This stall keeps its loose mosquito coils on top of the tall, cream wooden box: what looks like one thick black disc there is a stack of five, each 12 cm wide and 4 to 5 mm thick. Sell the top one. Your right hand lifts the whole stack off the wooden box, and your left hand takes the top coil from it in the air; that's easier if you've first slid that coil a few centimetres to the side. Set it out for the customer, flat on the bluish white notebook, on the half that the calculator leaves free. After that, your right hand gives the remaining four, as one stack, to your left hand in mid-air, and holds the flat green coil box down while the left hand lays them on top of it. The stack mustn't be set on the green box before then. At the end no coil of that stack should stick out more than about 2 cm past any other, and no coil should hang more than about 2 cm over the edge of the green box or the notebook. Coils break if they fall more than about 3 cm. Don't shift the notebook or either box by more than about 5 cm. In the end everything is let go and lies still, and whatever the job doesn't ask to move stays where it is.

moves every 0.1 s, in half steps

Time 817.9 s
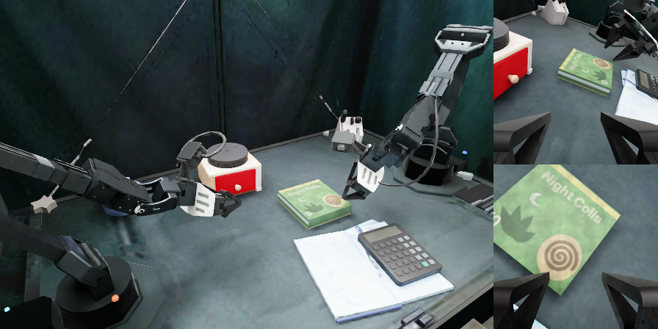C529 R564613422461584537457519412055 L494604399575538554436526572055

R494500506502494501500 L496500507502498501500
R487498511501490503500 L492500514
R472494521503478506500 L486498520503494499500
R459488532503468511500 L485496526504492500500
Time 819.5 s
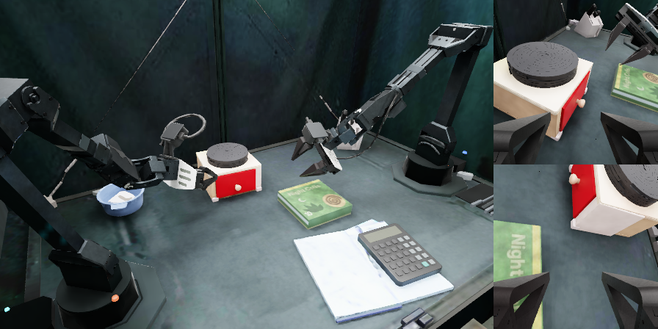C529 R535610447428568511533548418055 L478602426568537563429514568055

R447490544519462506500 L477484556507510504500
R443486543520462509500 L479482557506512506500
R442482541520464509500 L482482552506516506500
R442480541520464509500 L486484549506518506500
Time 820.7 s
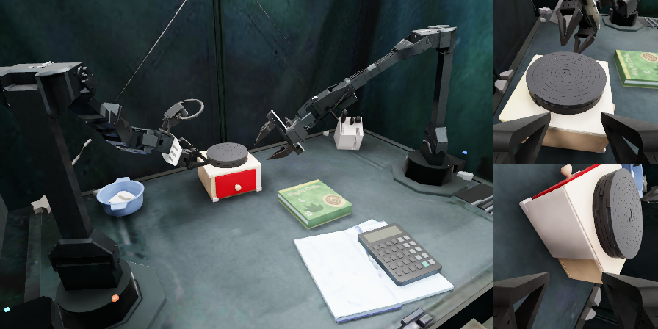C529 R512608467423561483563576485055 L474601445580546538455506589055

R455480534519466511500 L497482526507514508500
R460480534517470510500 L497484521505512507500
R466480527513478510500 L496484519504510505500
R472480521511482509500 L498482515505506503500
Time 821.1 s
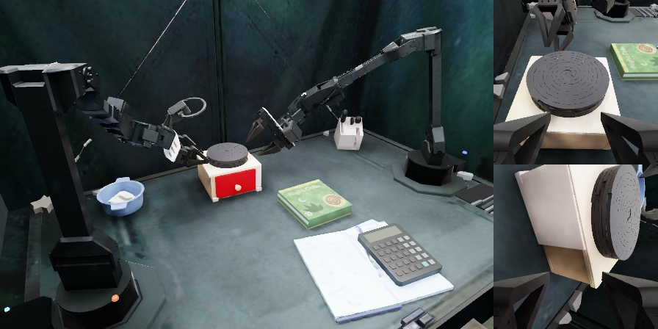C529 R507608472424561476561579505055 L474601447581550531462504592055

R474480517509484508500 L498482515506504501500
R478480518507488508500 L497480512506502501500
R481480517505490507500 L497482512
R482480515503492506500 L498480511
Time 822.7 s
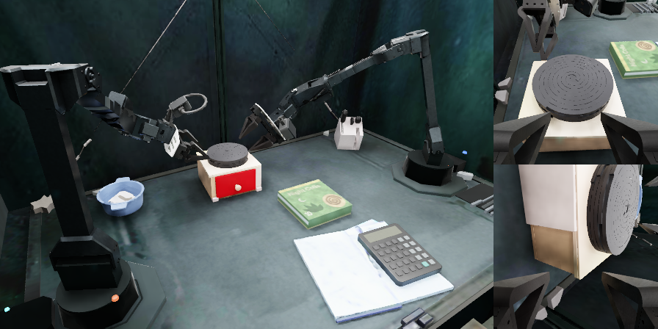C529 R502606476425559470555581521055 L474599449581552529466501594055

R500492500
R500494500
R500494500
R500496500
R500494500
R500496500
hold
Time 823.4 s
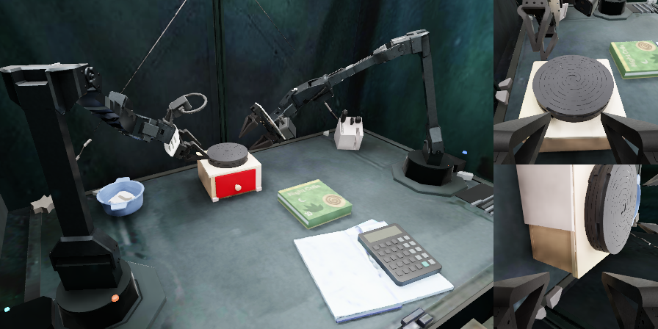C529 R502605476425559470555581521055 L474599450581551529466501594055

hold
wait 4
R502514501 L500512500
R502522504 L500522500
R502528504 L500526500
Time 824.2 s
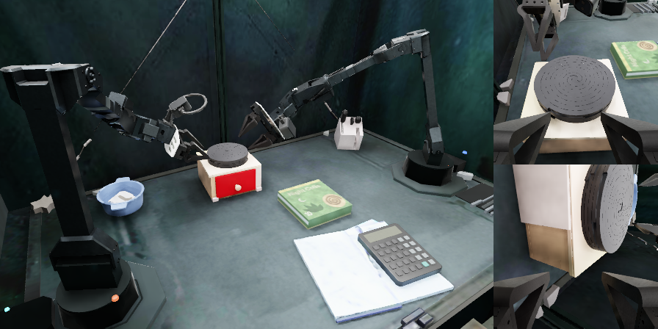C529 R501605476424557470553582521055 L474599450581551530466500594055

R505536503 L501528498
R507542500 L500530496
R506542501 L500530496
R506540501 L500528496
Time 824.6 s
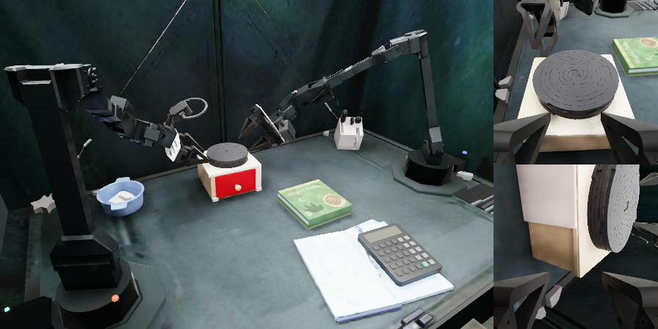C529 R501607477423557470553582521055 L474602451581551530466500594055

R507540500 L501524494
R509540501500500493500 L501524494
R507540500 L500526493
R507536500 L500524493
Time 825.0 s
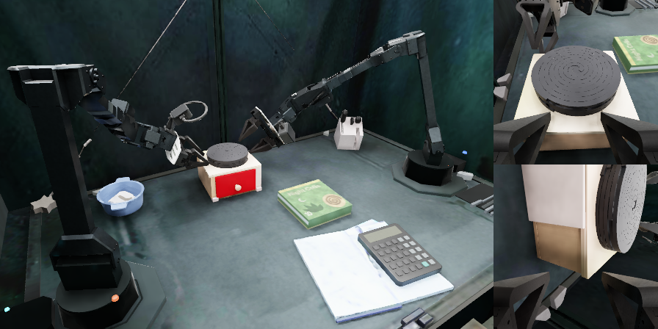C529 R501609477423557471553582521055 L474604451581551530465500594055

R506532497 L500518493
R506530497 L501514494
R506528497 L501512494
R507528495 L499512495
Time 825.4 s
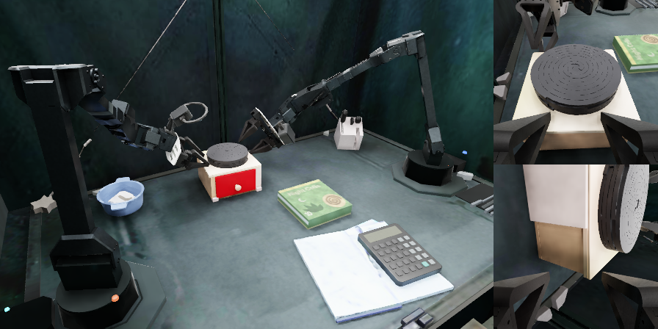C529 R501610477424558471554582520055 L474605450581551530465500594055

R506526497 L499512495
R506520497 L500510496
R504514498 L500510496
R501506498 L500508496
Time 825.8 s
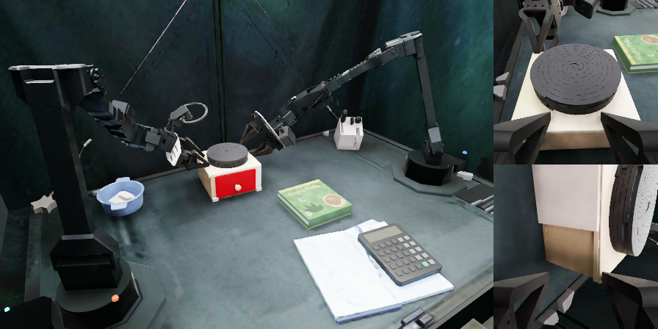C529 R502612477425559470555581521055 L474605450581550530465500594055

R501506498 L500508496
R501504498 L500508496
R501504498 L500510496
R502506501 L500508496
R502506501 L499508497
R504500500 L503506499
R508492502 L507508500
R515480506 L520506505
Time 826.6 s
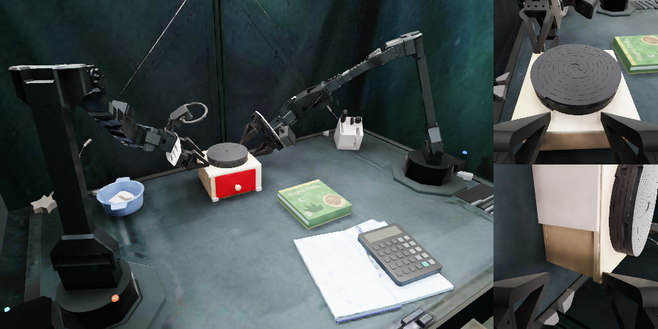C529 R502612477425559470555581521055 L474605451581550530465500594055

R520466509 L531506506
R520464509 L540506511
R515460511 L546506512
R507464508 L546504512
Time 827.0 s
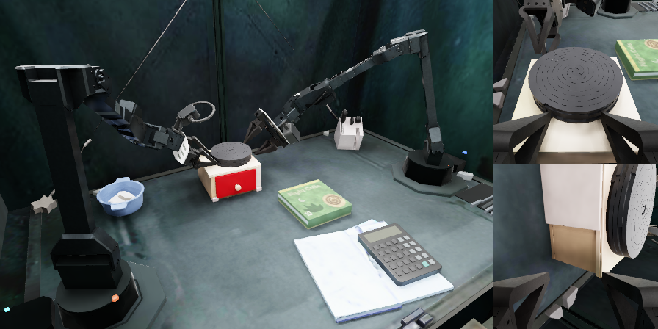C529 R506611478427561470557580521055 L479605453581550531464501593055

R501470505501502505500 L543504509
R500476504 L535504507
R498474503 L530504504
R498474503 L528504504
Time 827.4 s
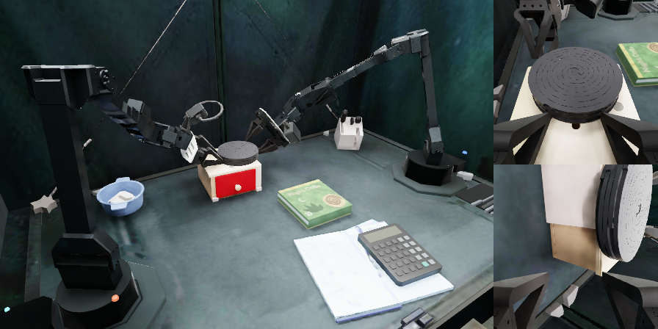C529 R506610478426561470557580521055 L484605454581550530464501593055

R498474503 L526506503
R498480503 L524504502
R499488502 L522504501
R499494502 L522504501
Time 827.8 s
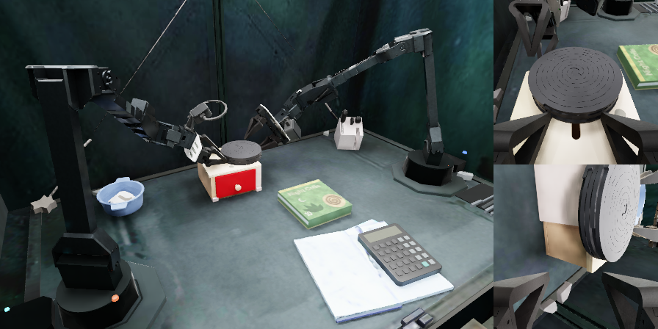C529 R506607478425559470555581521055 L486605455581550530464501593055

L522504501
L519504499
L514504499
L513504498
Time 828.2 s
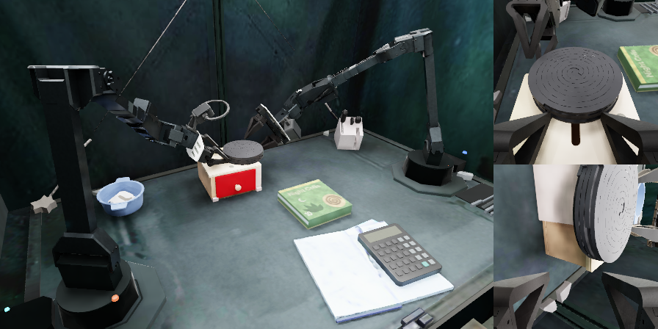C529 R506607478425559471555581521055 L487605456581550530464501593055

L511504497
L511506497
L511504497
L511504497
L510504499
L511506497
L511506497
L511504497
L511504497
L511504497
L511504497
L511504497
R499500497 L500496493
R500498496 L490490490
R498498483499496502500 L465476480500502500500
R498500471500494500500 L446460474502502497500
R498502476500494500500 L454462483
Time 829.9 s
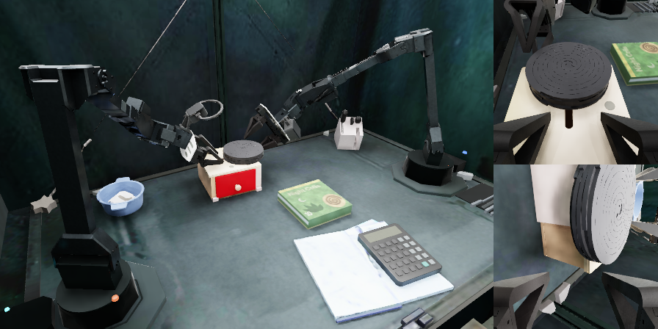C529 R505607477425559470555581521055 L482603452581551528466502594055

R498502467500492500500 L473458478512500491500
R497502461500490500500 L492462466518502485500
R497502452500488500500 L512462454527498476500
R498502448501488498500 L523466451534494473500
